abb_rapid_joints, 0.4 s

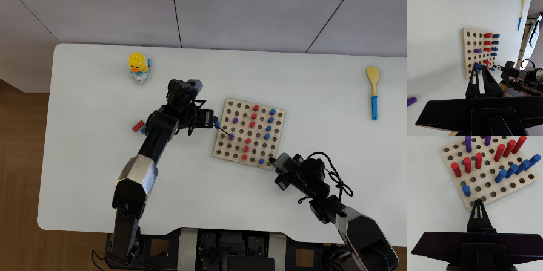R joints 30 105 -30 -33 19 -16, 295 -99 27, 46 62 -64, 81 -59 1, 0. L joints -20 123 -106 45 -32 -25, 398 94 113, 18 -62 -76, -12 -78 61, 12. Camera 177 103 1302, 14 1 -99, 7 -100 0
T_ROB_R: MoveAbsJ [30.4,104.9,-29.8,-33.1,18.6,-15.7], vmax, fine, tool0;
T_ROB_R: g_MoveTo 0.0;
T_ROB_L: MoveAbsJ [-19.9,123.2,-105.9,45.1,-31.7,-25.1], vmax, fine, tool0;
T_ROB_L: g_MoveTo 12.0;

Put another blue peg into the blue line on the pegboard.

T_ROB_L: MoveAbsJ [-32.2,125.3,-106.3,37.5,-32.2,10.5], vmax, fine, tool0;
T_ROB_L: g_MoveTo 0.0;
